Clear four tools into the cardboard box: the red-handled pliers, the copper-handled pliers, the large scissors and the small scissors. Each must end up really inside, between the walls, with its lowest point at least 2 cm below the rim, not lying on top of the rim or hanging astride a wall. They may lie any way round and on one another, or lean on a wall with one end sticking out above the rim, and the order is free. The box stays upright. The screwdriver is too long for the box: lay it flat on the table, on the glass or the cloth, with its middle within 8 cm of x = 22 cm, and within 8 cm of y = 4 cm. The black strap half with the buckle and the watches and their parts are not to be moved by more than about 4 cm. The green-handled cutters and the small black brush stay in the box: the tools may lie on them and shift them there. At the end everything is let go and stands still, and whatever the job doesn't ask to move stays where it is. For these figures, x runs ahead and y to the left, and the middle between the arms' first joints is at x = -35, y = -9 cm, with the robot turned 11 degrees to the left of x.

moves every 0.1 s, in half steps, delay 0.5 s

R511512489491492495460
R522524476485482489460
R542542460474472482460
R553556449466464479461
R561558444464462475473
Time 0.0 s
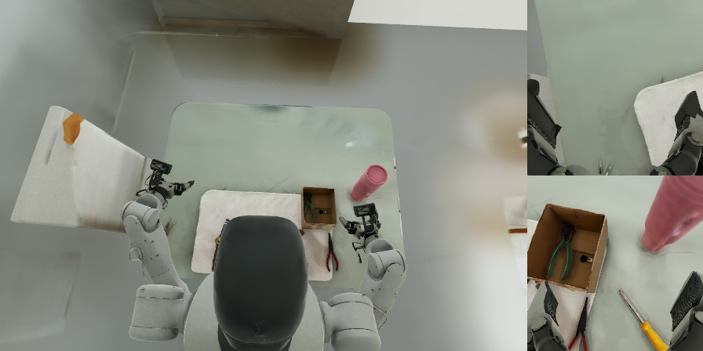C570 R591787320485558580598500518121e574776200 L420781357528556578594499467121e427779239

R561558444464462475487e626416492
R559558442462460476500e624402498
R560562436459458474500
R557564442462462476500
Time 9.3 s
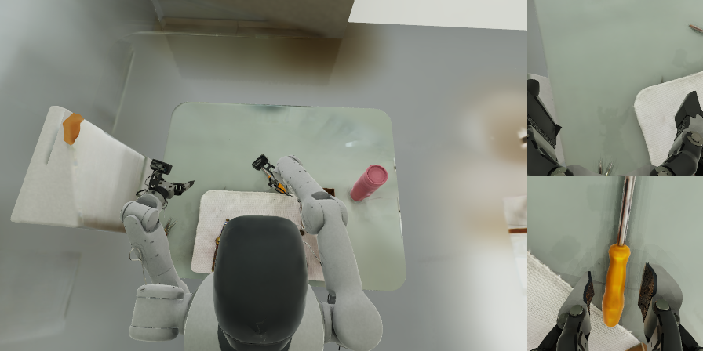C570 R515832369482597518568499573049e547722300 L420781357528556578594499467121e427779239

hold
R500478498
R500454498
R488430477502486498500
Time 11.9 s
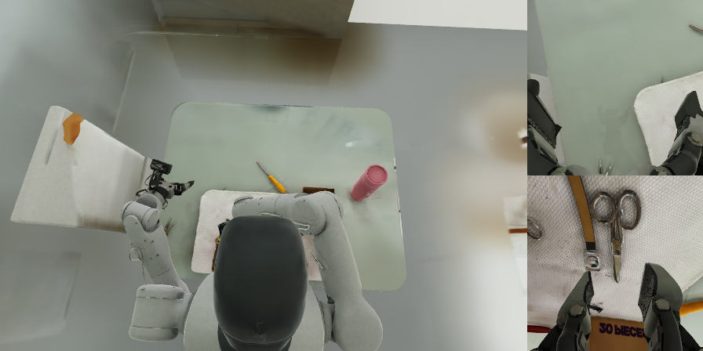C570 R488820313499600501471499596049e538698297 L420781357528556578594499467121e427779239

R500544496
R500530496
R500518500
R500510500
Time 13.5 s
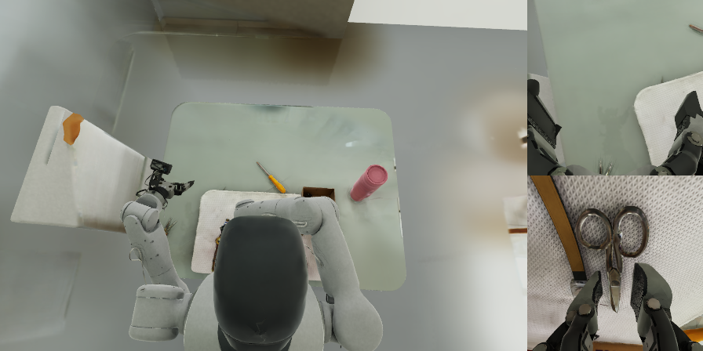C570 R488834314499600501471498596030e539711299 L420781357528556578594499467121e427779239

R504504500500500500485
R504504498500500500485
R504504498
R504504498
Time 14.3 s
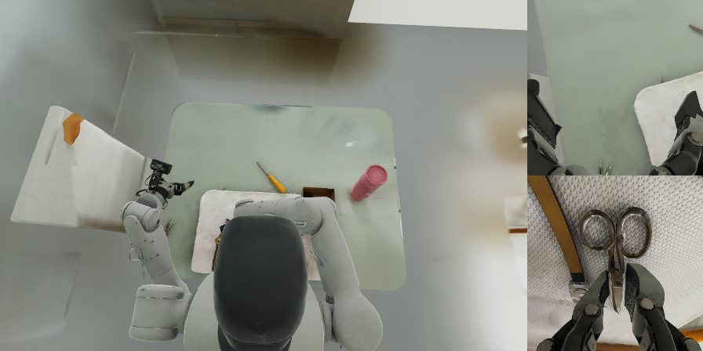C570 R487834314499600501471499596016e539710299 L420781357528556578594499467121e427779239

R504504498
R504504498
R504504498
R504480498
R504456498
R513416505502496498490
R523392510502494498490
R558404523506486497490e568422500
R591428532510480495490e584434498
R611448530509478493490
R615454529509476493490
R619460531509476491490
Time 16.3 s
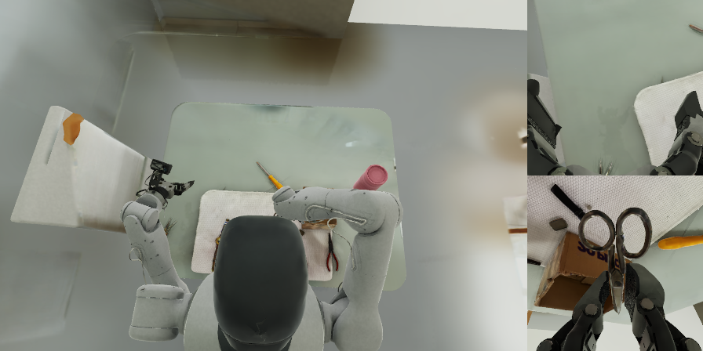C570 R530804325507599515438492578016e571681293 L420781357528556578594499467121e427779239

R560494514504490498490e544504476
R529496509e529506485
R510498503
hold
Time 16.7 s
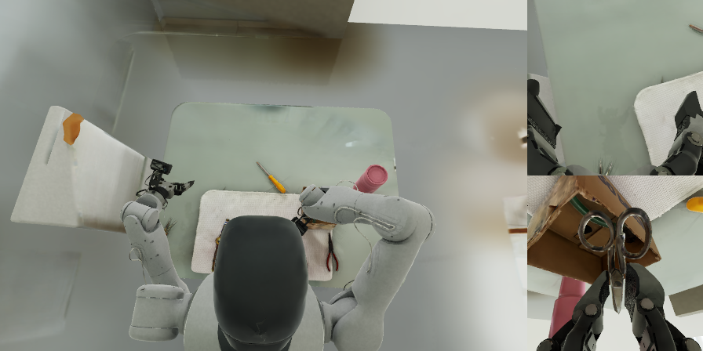C570 R553801331508597523425490565016e586678286 L420781357528556578594499467121e427779239

hold
hold
R494520501
R488542499
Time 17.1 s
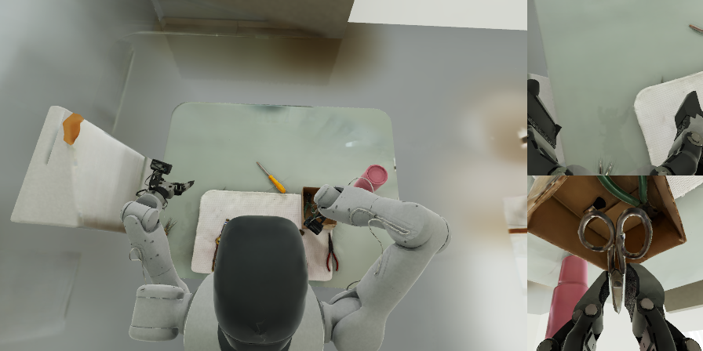C570 R563800333508596526421490560016e593678283 L420781357528556578594499467121e427779239

R487564491
R489572487
R491576487
R493574491
R497562494
R500550496
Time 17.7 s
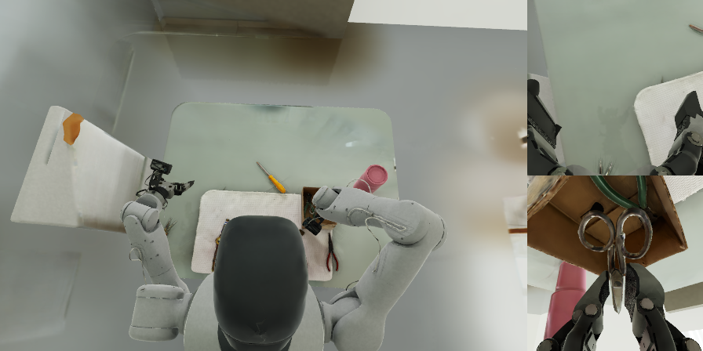C570 R561805333508596527421490560016e592682285 L420781357528556578594499467121e427779239

R500534498
R500524500e503526506
R500512500e504516502
R500506500
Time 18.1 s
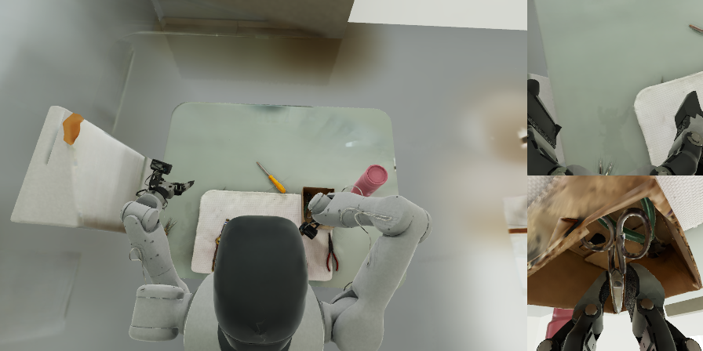C570 R560819331508596526421490560016e590691291 L420781357528556578594499467121e427779239

hold
hold
R498500500500500500519
R498498500500500500519
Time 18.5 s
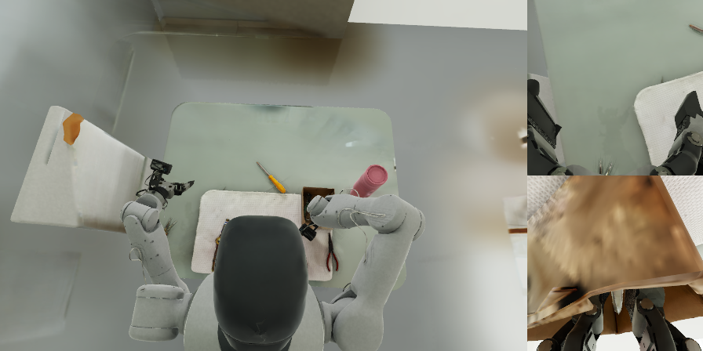C570 R560825331508596526421490560016e589697293 L420781357528556578594499467121e427779239

R500500500500500500516
hold
hold
hold
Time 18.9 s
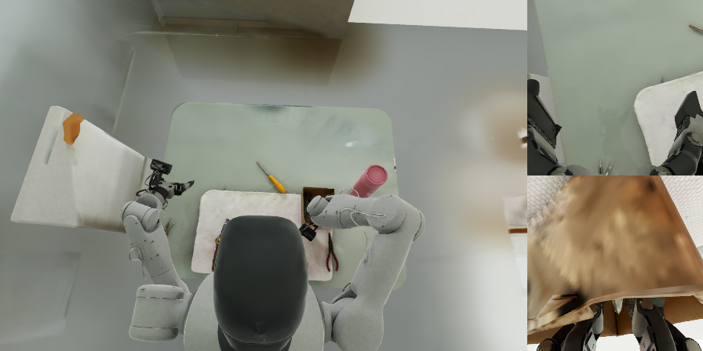C570 R560826331508596526421490560017e589697293 L420781357528556578594499467121e427779239

hold
hold
R500472500
R500444500
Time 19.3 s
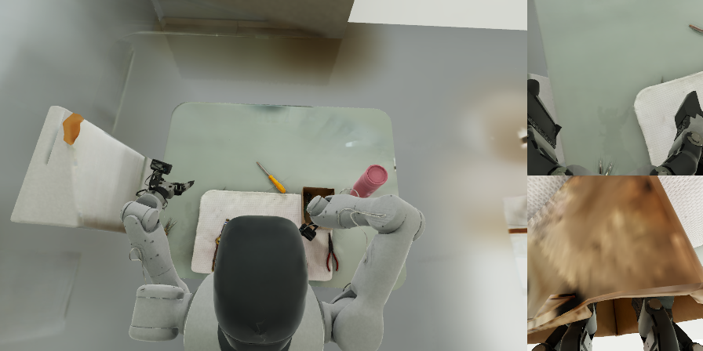C570 R560826331508596526421490560033e589697292 L420781357528556578594499467121e427779239

R494404501
R488378497500502500500
R447408473498508504500
R411450448497512506500e488480497
R390484424491512507500e470504519
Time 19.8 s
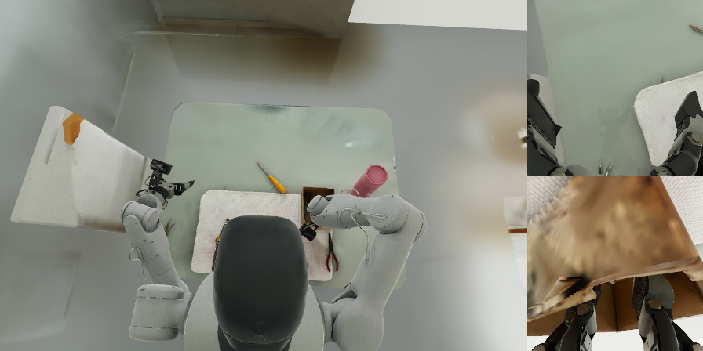C570 R560823331508596526421491560033e590694291 L420781357528556578594499467121e427779239

R384496421491512507500
R384504419491510507500
R386508418488510505500
R388512418488510505500
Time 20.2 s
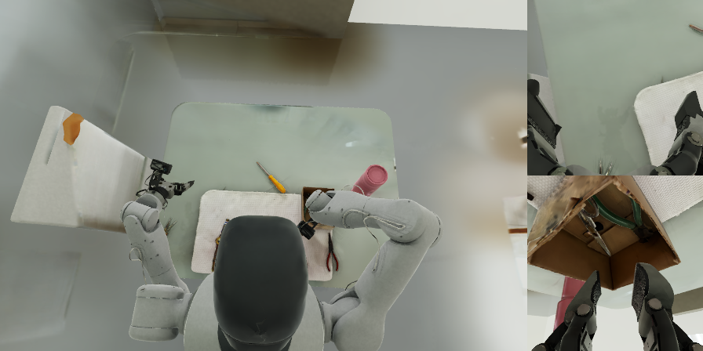C570 R552804325509597523425491566033e590683287 L420781357528556578594499467121e427779239

R386516420490510505500
R386520420490512505500e427550533
R386522420491512507500e424556527
R386526418489512507500
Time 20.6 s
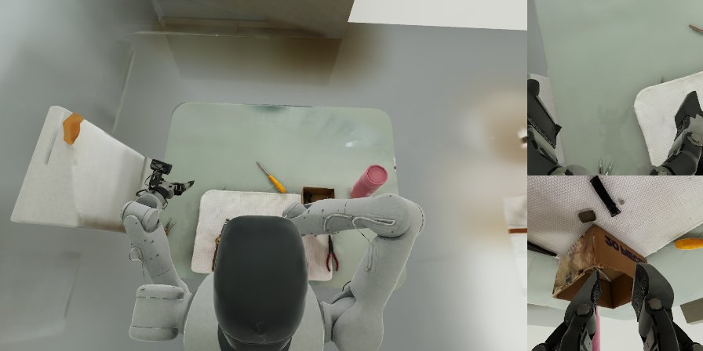C570 R532804312506598517433492574033e582685291 L420781357528556578594499467121e427779239

R390528420489512507500
R395534426491510507500
R403538429490510505500e405546497
R439546452494506503500e425534493
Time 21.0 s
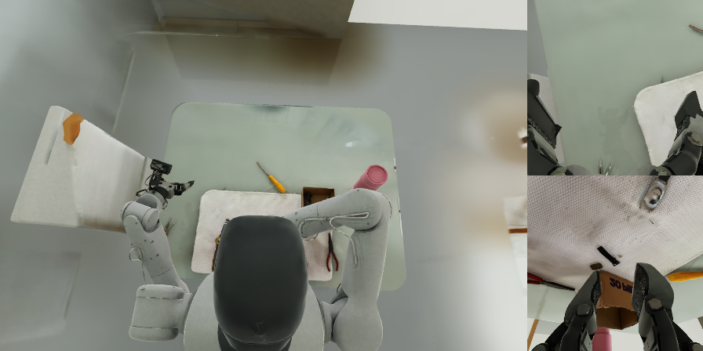C570 R510807297504599510441494581033e567692298 L420781357528556578594499467121e427779239

R474552478
R497534494
R500512496
hold
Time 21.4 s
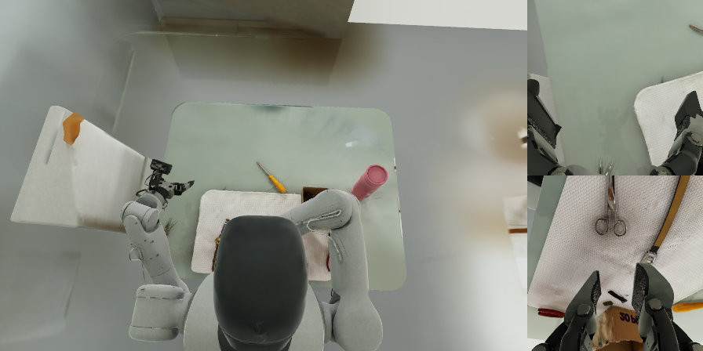C570 R489812283500600503450498586033e551702300 L420781357528556578594499467121e427779239

hold
hold
R498522500
R496544498
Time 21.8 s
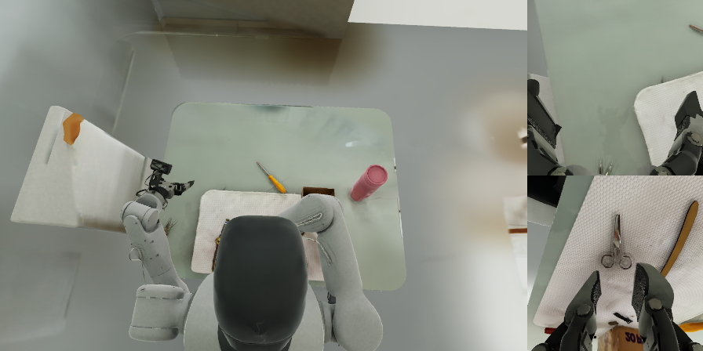C570 R484820278499600501451499587033e542708299 L420781357528556578594499467121e427779239

R498556496
R498556496
R500542498e473514492
R500528498e475502492
R502514502
R502508502
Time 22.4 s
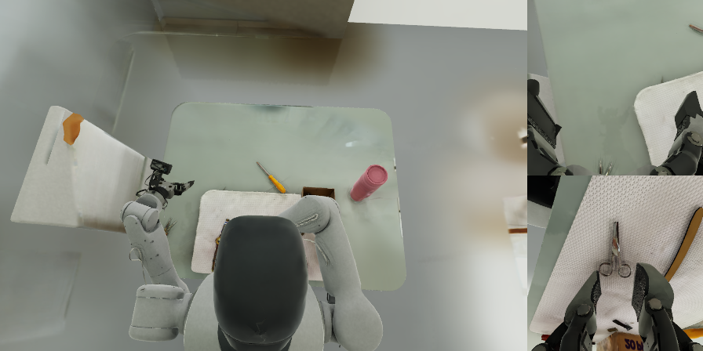C570 R483827278499600502451498587033e540711299 L420781357528556578594499467121e427779239

R500506498
R500506500
hold
hold
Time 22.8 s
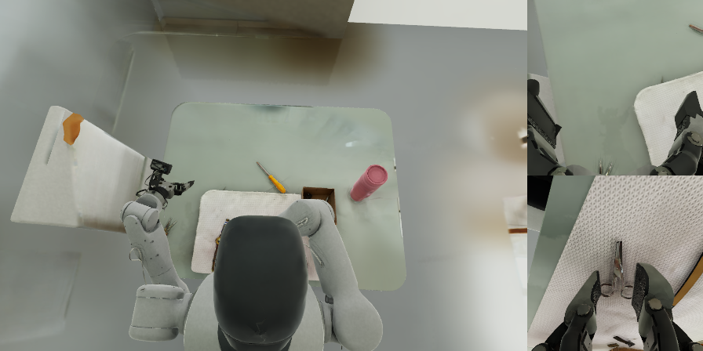C570 R483833278499600501451498587033e536714298 L420781357528556578594499467121e427779239

hold
hold
R500504500500500500467
R500504500500500500467
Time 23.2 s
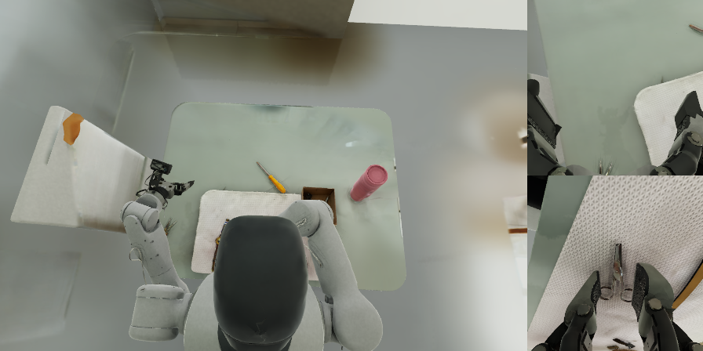C570 R483834278499600501451498587033e536715298 L420781357528556578594499467121e427779239

R500504504500500500478
R502500502500500500492
R502498500500500500492
R502498500500500500492
hold
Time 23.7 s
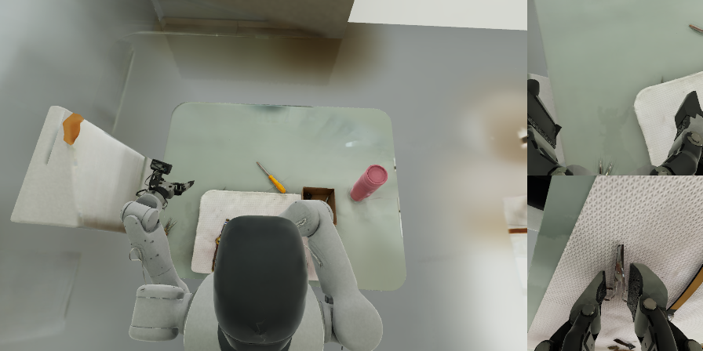C570 R483834278499600501451499587015e536715298 L420781357528556578594499467121e427779239

hold
R502474500
R500452500
R509418509
R520396518
R550412543
R576438561
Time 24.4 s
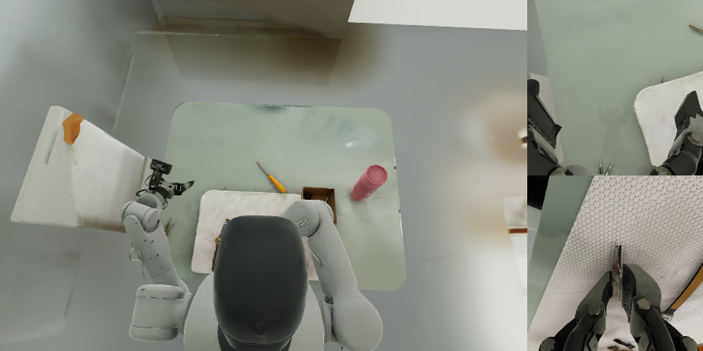C570 R483833278499600501451499587009e537714298 L420781357528556578594499467121e427779239

R595458571
R599466573
R601472575502500500492
R603476575
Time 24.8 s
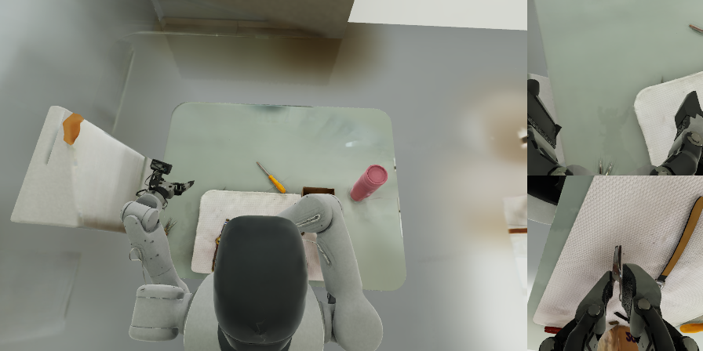C570 R487818279499600500450500587009e544703299 L420781357528556578594499467121e427779239

R603478573
R603480573
R601484575e590494471
R602488577e586504470
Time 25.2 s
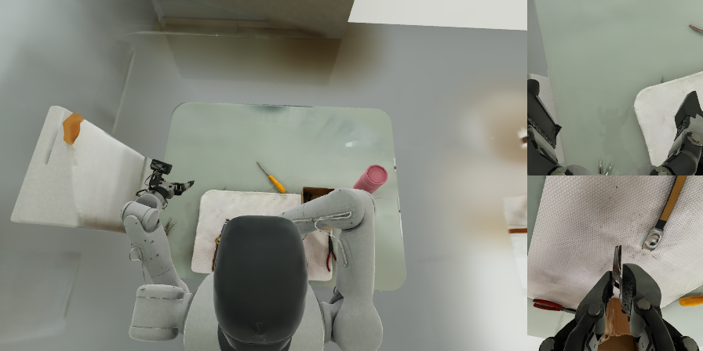C570 R504810292499600501449499586009e561692298 L420781357528556578594499467121e427779239

R601492575500504500492
R603494575
R597496571
R591498566502502500492
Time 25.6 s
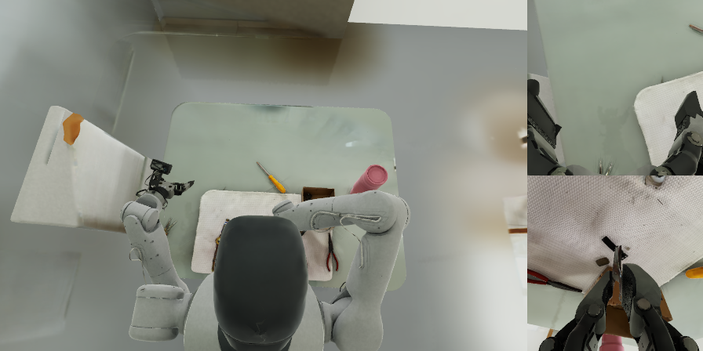C570 R527805308500600501448499585009e580686293 L420781357528556578594499467121e427779239

R569500550
R552502535
R526502516e496494500
R511502505e490490503
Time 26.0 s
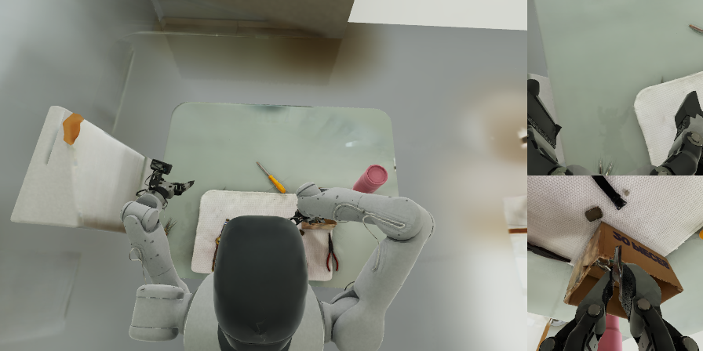C570 R544804320500600500448499585009e592687288 L420781357528556578594499467121e427779239

hold
hold
hold
R500518502
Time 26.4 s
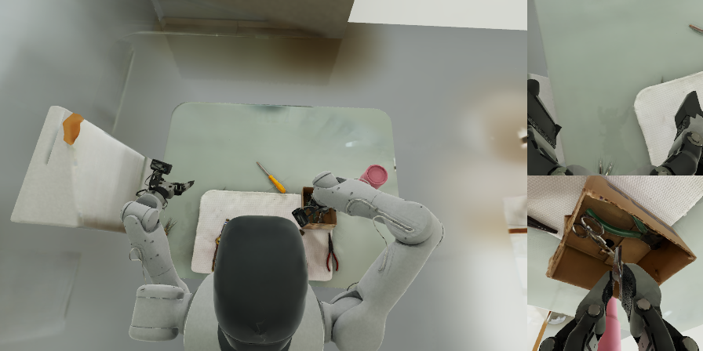C570 R556804329499600501448499585009e597689285 L420781357528556578594499467121e427779239

R500538502
R502560498
R502570496
R501570494e476536524
R501566494e474534525
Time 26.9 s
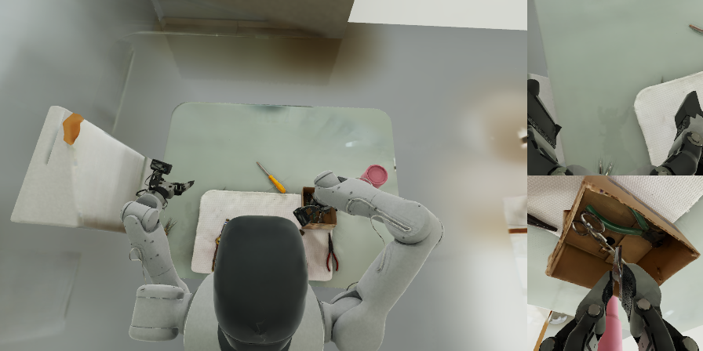C570 R557805329500600501448499585009e596689286 L420781357528556578594499467121e427779239

R502554498
R502544498
R502530498
R502522498
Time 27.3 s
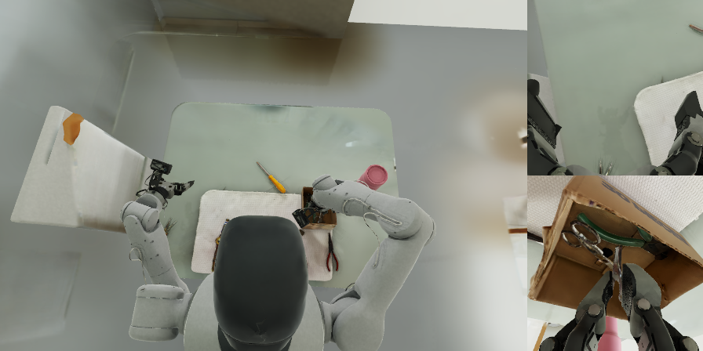C570 R557815330499600502448498586009e594695289 L420781357528556578594499467121e427779239

R500512498
R500506498
hold
hold
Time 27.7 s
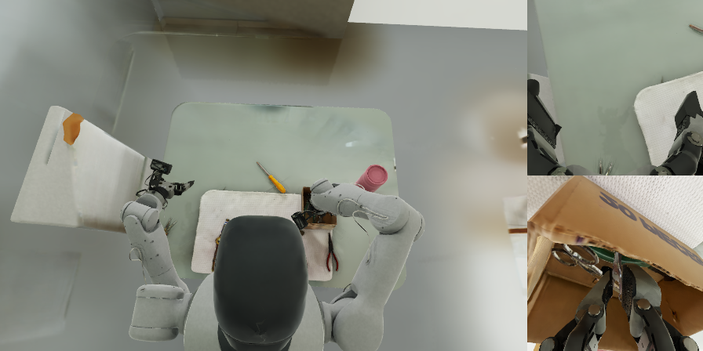C570 R557825330499600501448499586009e591700292 L420781357528556578594499467121e427779239

R500502500500500500522
R500500500500500500522
R500500500500500500518
hold
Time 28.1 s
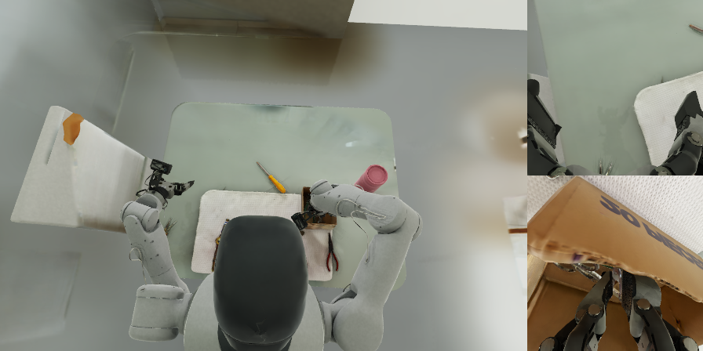C570 R557827330499600501448499586009e590702293 L420781357528556578594499467121e427779239

hold
hold
R500474500
R500448500
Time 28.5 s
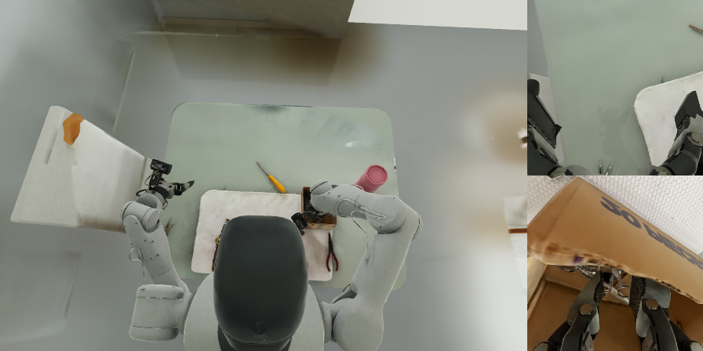C570 R557827329499600501448499586029e590702293 L420781357528556578594499467121e427779239

R500408500500498502500
R502384498500496502500
R510400479495478507500
R518428456489460509500
R526460439483454510500e517454466
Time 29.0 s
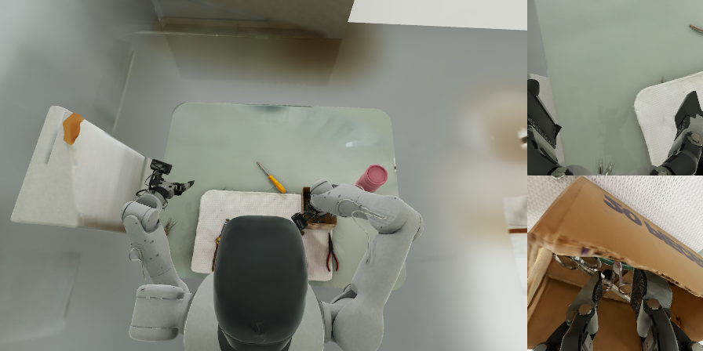C570 R557824329500600501448499585030e591699292 L420781357528556578594499467121e427779239

R528478435483454510500e500456478
R534486435483452508500
R530488433483450508500
R530494435483450508500
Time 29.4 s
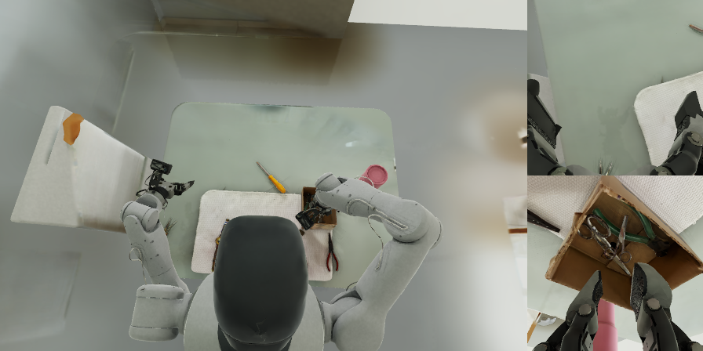C570 R559805324497600495434501575030e596687285 L420781357528556578594499467121e427779239

R530500433483450508500
R530518433483452508500
R528532433481452508500
R523558442482462506500
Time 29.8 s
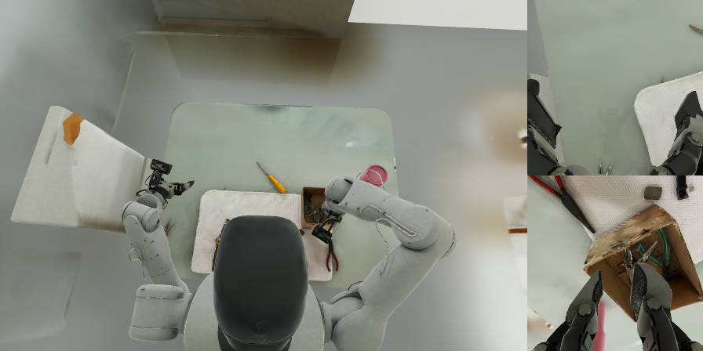C570 R565801311494598481412504547030e598681281 L420781357528556578594499467121e427779239

R520580454486472505500
R511576473492484503500
R506560483496494500500
R499532494
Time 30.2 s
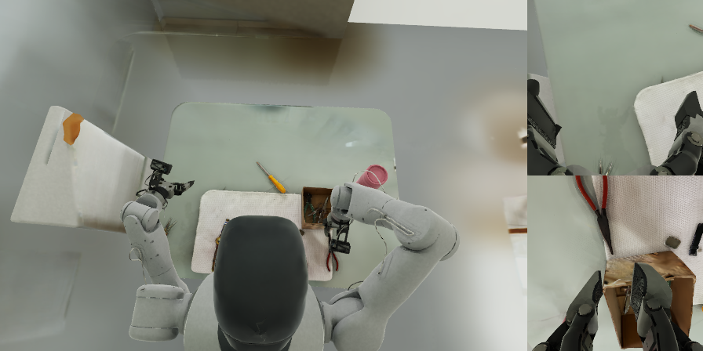C570 R570804298497595468401501511030e597681281 L420781357528556578594499467121e427779239

R500510498
hold
hold
hold
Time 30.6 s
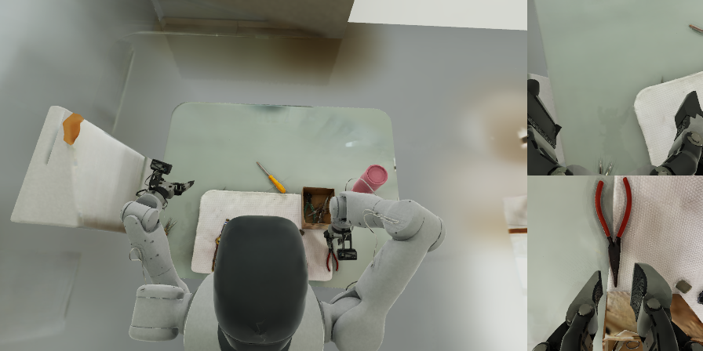C570 R573817292500593463400499498030e595688286 L420781357528556578594499467121e427779239

hold
R500520502500500500514
R500540502500500500514
R502554498498502500509
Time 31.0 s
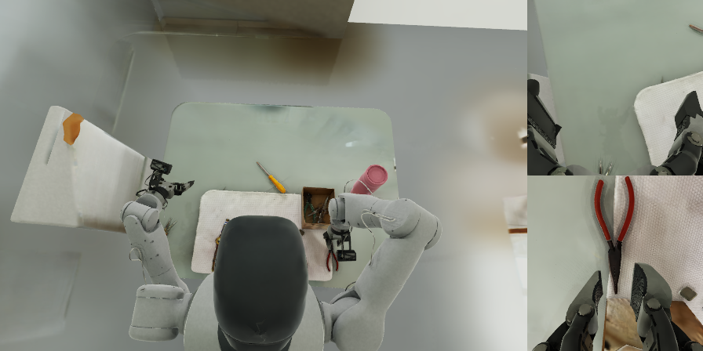C570 R573819292500593463400499498030e595691288 L420781357528556578594499467121e427779239

R502556498
R500544496
R498530496
R498520498
R500514498
